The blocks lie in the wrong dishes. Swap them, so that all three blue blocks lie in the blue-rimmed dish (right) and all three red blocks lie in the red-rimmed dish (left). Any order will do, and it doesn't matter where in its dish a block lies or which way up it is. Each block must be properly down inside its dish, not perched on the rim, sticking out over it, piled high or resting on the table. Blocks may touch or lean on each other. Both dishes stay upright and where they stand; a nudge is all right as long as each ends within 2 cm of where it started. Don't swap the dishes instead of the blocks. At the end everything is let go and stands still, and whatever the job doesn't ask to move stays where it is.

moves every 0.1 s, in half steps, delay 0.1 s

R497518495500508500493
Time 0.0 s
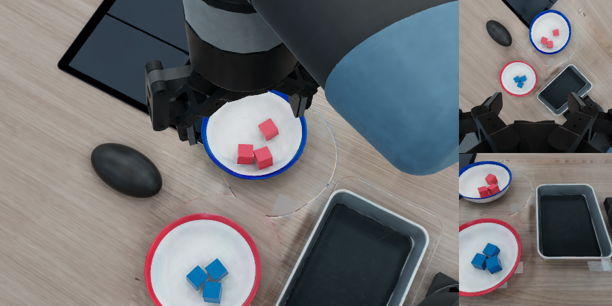C568 R502617303502600498596499528085

R497534490500518500493
R493574479500538500481
R492602470500550500487
R489636460502566499476
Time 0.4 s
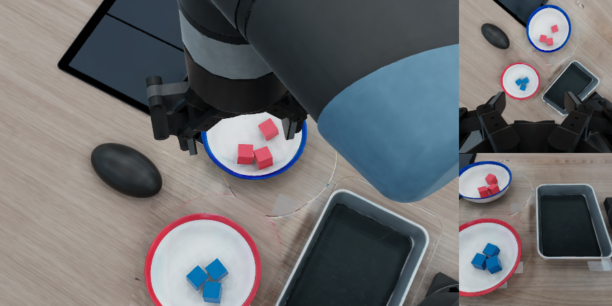C568 R501625301501600498599499513071

R489648456502572499487
R487656452502578499475
R487656452500576500486
R489646456500570500486
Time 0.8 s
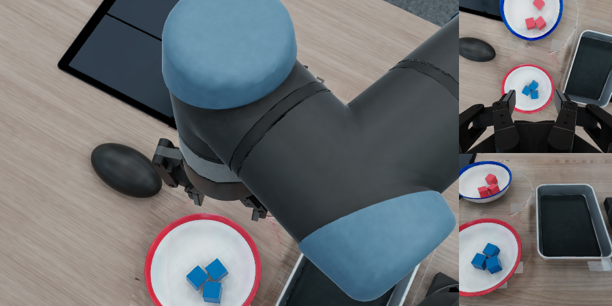C568 R499651294500600499595500467046

R491632459500564500500
R494596469499546498500
R496570477499534498500
R500534488499514498500
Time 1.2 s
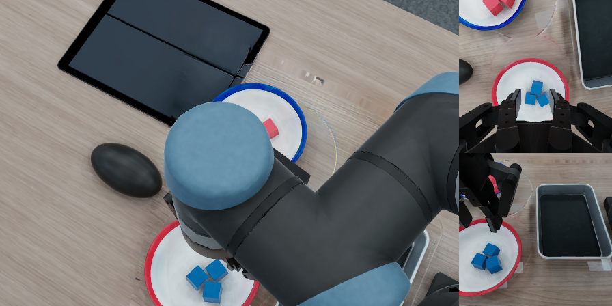C568 R496672288499600499576500435038

R504518491499506498500
R504504495
R504504495
R504504495
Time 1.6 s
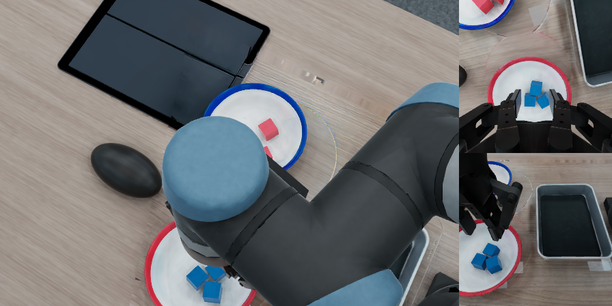C568 R496675287500600499573500432038

R504504495
R503502496
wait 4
R500514500500504500500
R499528503500510500500
R499546503500510500500
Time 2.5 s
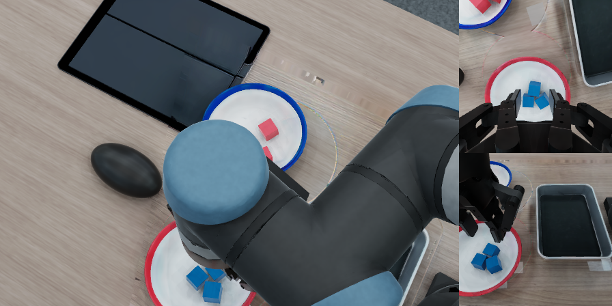C568 R497677287500600499572499431038

R500550500500506500500
R500546500
R500536500
R501524502
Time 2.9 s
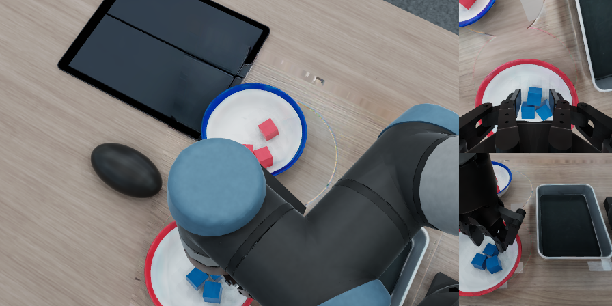C568 R496685287500600499570499429038

R500516500
R500506500500500500487
R500500500500500500487
R501494502500500500463
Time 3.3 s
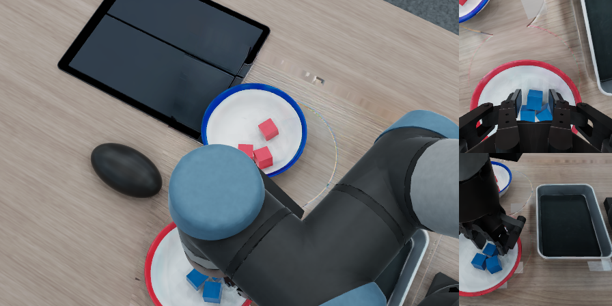C568 R496687287500600499570499429031

R501492502500500500475
R499492503500500500477
R499496503501502502481
R497498504501502502481
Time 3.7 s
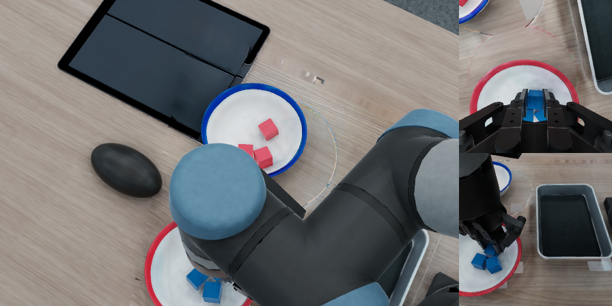C568 R497687286500600499570499429019

R497498504501500502481
R497498504
R497498504
hold
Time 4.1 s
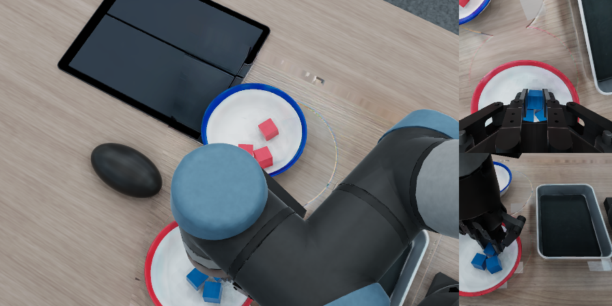C568 R497686287500600499570499429019

hold
R498486501
R498474501
R501456506500498500490
R501448511500494500490
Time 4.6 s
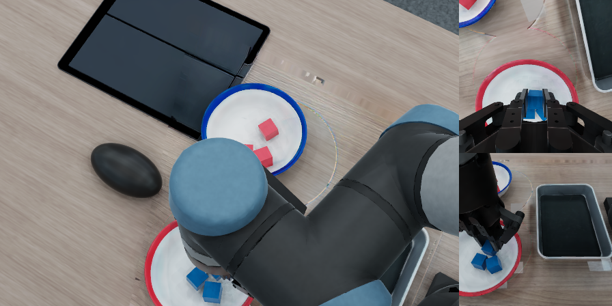C568 R497683287500600499570499429019

R506454543502472499490
R509468573502454499490
R516486615500428500490
R520494633500416500490
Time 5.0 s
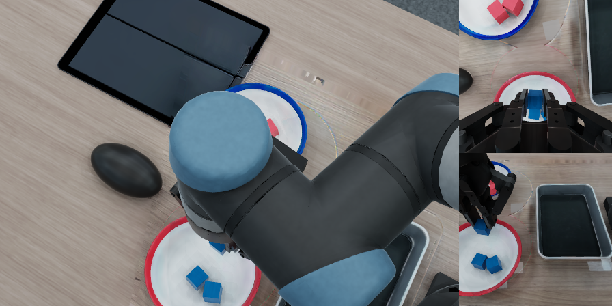C568 R498676296500600500583500444019

R523500650500406500490
R522500653500404500490
R521500647500408500490
R520502633500416500490
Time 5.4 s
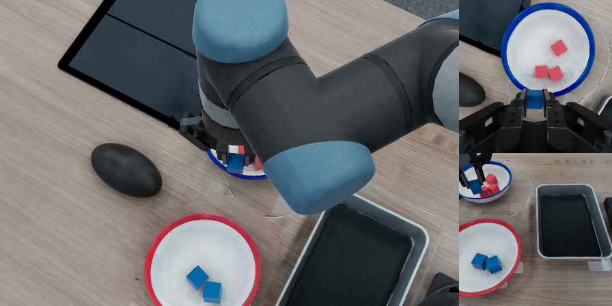C568 R502676323500600500600500499019

R514502598500438500490
R510502570500456500490
R504500532500480500490
R503500514500492500490
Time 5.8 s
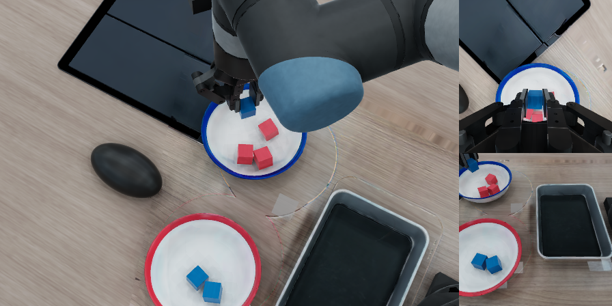C568 R504676340500600500593500536019

hold
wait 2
R499514498
R498526497
R498540497
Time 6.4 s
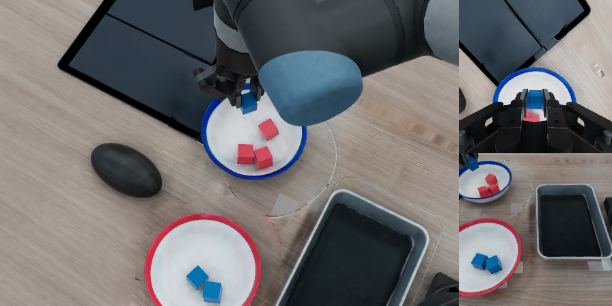C568 R504677341500600500593500537019

R498544497
R500540496
R499534494
R500522496
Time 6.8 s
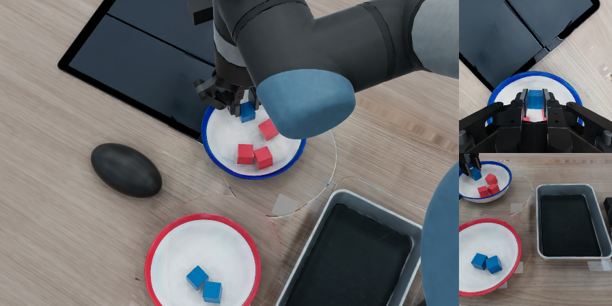C568 R504683341500600500593500537019

R500516496
R500508496499500498514
R502506495499500498511
R500504496499500498511
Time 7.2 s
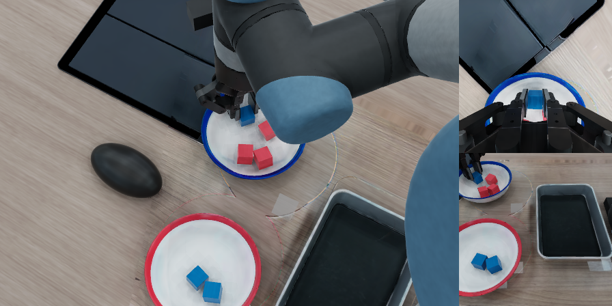C568 R504686340500600500593500537022

R500502496
R501502497
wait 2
R499490498
R499476498
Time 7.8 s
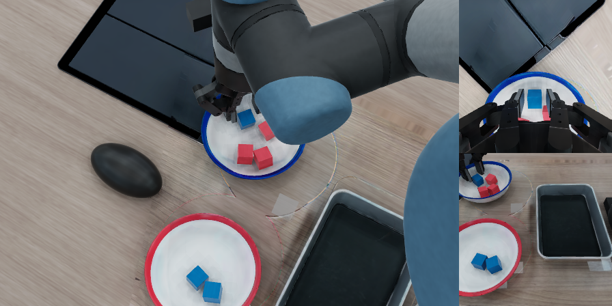C568 R504686340501600500593499537030

R509456492500494500500
R520446486501490502500
R534454479501484502500
R541468475501482502500
